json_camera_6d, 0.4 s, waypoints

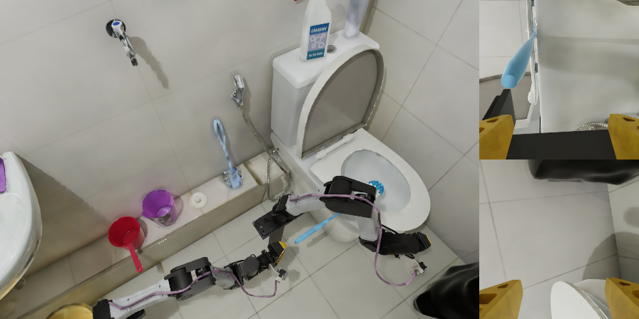R 655 316 1061, 91 11 40, -39 57 72, 60. L 176 368 1185, 84 -41 35, -2 63 78, 69. Camera 1368, -5 -55 -84
{"right": {"position": [0.655, 0.316, 1.061], "rotation": [0.153, 0.811, -0.564, -0.391, 0.574, 0.720], "gripper": 0.060}, "left": {"position": [0.176, 0.368, 1.185], "rotation": [0.535, 0.662, -0.525, -0.015, 0.629, 0.777], "gripper": 0.069}}

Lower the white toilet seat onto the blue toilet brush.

{"right": {"position": [0.657, 0.308, 1.058], "rotation": [0.187, 0.798, -0.572, -0.365, 0.597, 0.714], "gripper": 0.060}, "left": {"position": [0.170, 0.356, 1.153], "rotation": [0.532, 0.652, -0.541, 0.072, 0.601, 0.796], "gripper": 0.070}}
